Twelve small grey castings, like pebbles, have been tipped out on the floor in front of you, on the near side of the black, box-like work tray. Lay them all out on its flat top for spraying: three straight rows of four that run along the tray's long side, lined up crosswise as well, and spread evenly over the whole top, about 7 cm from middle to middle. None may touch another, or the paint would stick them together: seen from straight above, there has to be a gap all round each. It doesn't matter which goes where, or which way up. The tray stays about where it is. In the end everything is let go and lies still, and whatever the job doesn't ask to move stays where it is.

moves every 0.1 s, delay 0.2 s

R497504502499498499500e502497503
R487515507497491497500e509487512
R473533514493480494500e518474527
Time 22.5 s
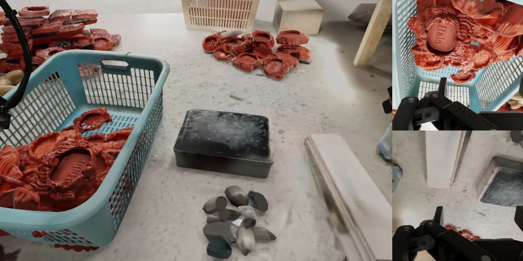C541 R593574345496588548400499493088e591531195 L415574334496588547400500493088e438531186

R456553520489468490500e526460546
R441572523486458487500e529448567
R429588520484450485500e526441586
R423600512483445484500e517441602
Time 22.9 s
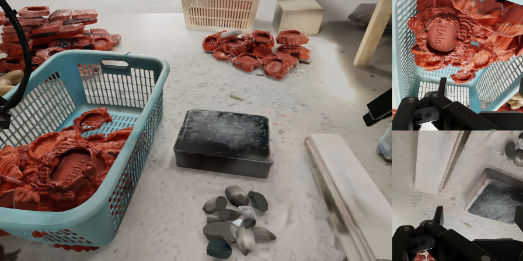C541 R585583347493591541404504473088e595526201 L415574334496588547400500493088e438531186

R424605500482442484500e504447610
R429605487483442484500e490457610
R439599478484444485500e478469603
R452587474487450488500e472480589
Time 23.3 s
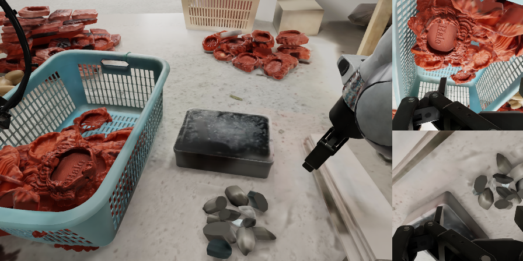C541 R562611347491598520434508426088e600511226 L415574334496588547400500493088e438531186

R466569476490459490500e471489570
R480545484493471494500e478495547
R491522494497483497500e488498525
R498505503500491499500
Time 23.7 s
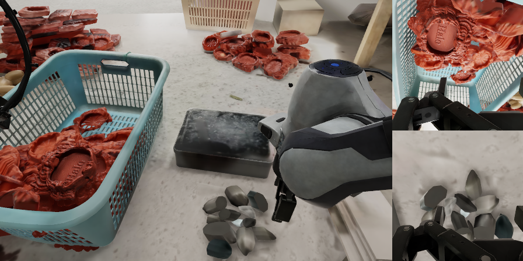C541 R546638337498600501477501403088e593504251 L415574334496588547400500493088e438531186

R501496506502495500500
R501494506502497500500
R501495505502497500500
R501495504502498500500
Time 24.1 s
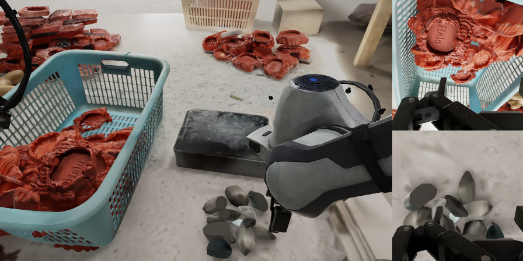C541 R545643335500600498486498401088e589503257 L415574334496588547400500493088e438531186

R501496503
R501497501
R500497500
R500498499
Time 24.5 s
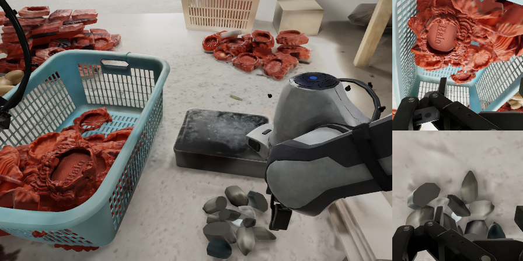C541 R545642336500600499488500401088e589503257 L415574334496588547400500493088e438531186

R500498499
R500498498
R501499498
R501500497
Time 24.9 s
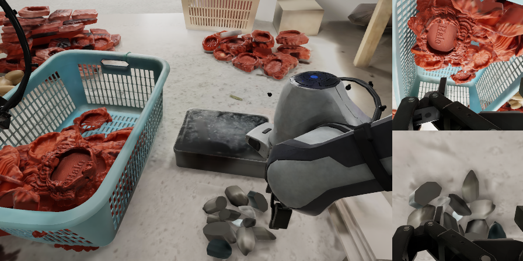C541 R545642337500600500488500401088e590503257 L415574334496588547400500493088e438531186

R501501497
R501502497
R501501498
hold
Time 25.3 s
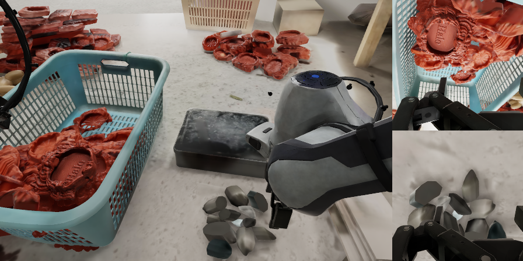C541 R545641337500600500488500401088e590503256 L415574334496588547400500493088e438531186

hold
hold
hold
R500508501500500500468
R500516501500500500468
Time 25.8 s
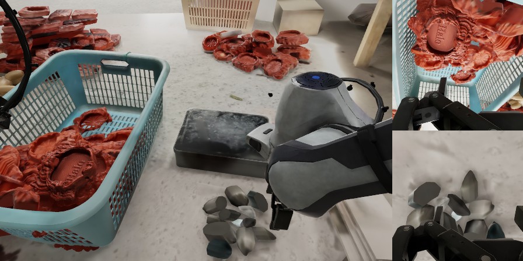C541 R545642336500600500488500401088e590503256 L415574334496588547400500493088e438531186

R500527501500500500470
R500536501499500500485
R500544502
R499549504
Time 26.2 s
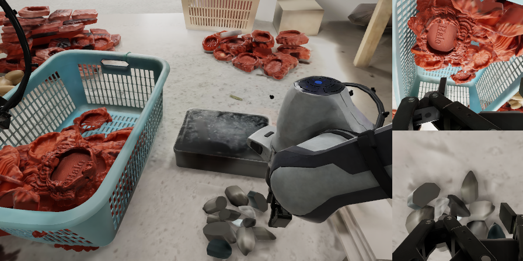C541 R545644336499600502488501401057e589503257 L415574334496588547400500493088e438531186

R498548504
R498547504
R497542504
R497537504
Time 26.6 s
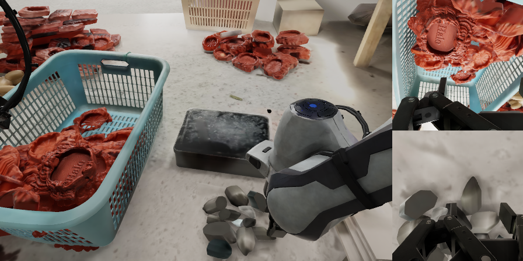C541 R546654336500600502489502401056e584504266 L415574334496588547400500493088e438531186

R497531505
R496527506
R495522506
R495519506
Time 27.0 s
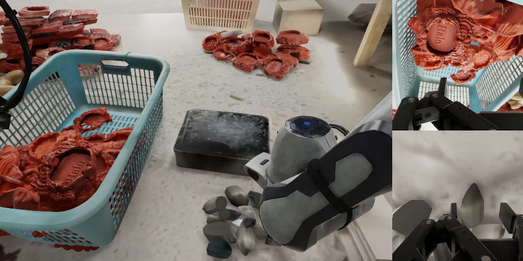C541 R546662335500600501489501401056e577506274 L415574334496588547400500493088e438531186

R495516505
R495514504
R494512503
R494511503
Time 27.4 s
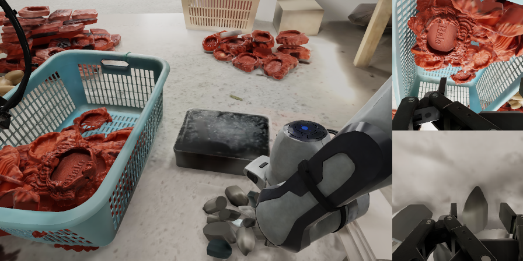C541 R547665336500600501489501401056e575507277 L415574334496588547400500493088e438531186

R494511503
R494511503
R495511503
R497510502
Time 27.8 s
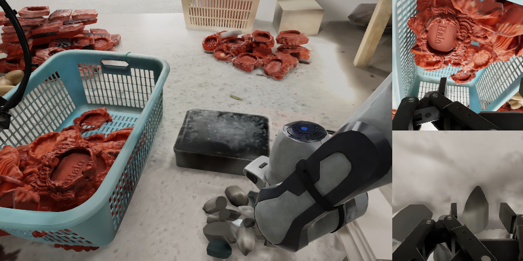C541 R546666336500600501489501401056e574507278 L415574334496588547400500493088e438531186

R499507502499501499460
R501503501500500499460
R501499500500500500460
R501496499501500500461
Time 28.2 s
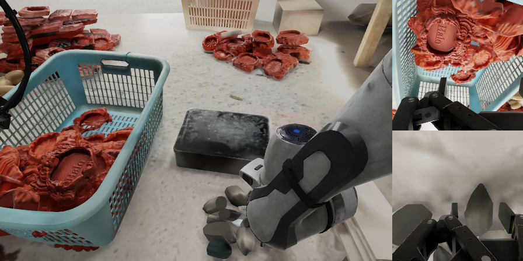C541 R545669337500600500489500401047e571509281 L415574334496588547400500493088e438531186

R502496498500500500465
R502496498500500500465
R502496498500500500465
R502496498
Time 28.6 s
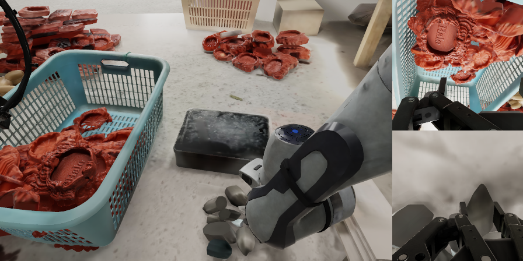C541 R545669337500600500489500401035e571509282 L415574334496588547400500493088e438531186

R502496498
R502496498
R502496498
R502491498
R502486498
R502477497
R501469497
R500458499
R499450501
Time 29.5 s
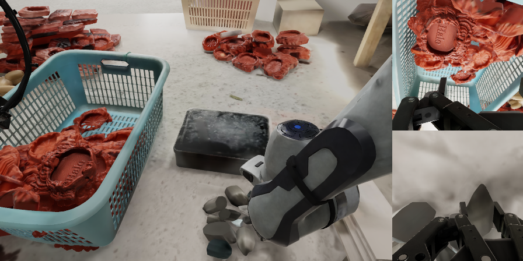C541 R545666337500600500489500401035e574508278 L415574334496588547400500493088e438531186

R498447506
R498448511
R499463510
R500479509
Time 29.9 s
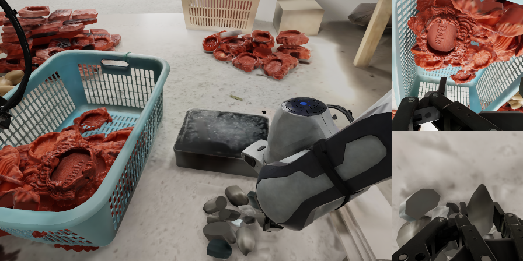C541 R544653338500600499489499401035e582504268 L415574334496588547400500493088e438531186

R502492506
R503500505
R503502505
R503502505
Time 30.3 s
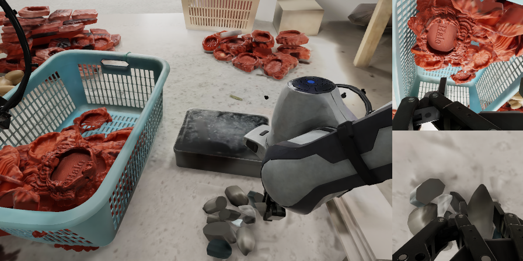C541 R543645339498600500489500401035e587504261 L415574334496588547400500493088e438531186

R503502505
R502502506
R501502505
R500502504
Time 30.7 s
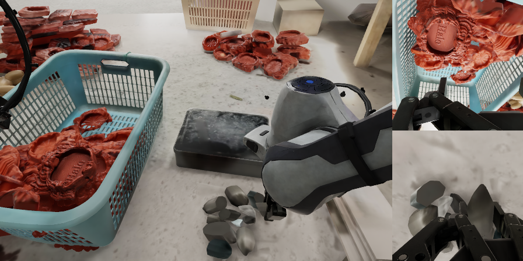C541 R544645339499600500489500401035e587504262 L415574334496588547400500493088e438531186

R499503502
R499502501
hold
hold
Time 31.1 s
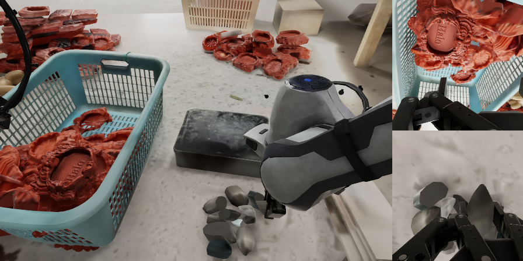C541 R545646340500600500488500401035e586504263 L415574334496588547400500493088e438531186

R499499499
R499499499
R499499499
R499499499
R499499499
R499499499
R499499499
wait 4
R496495509501508502490
R491490520502516502490
R486485532502521503490
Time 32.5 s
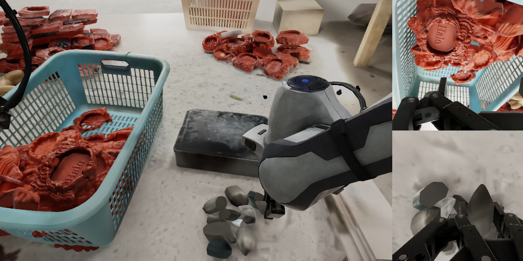C541 R544646341501600499488499401035e586504263 L415574334497588547400500493088e438531186

R483483541502523504490
R486488534500518503490
R485493535498517503490
R483496537497517503490
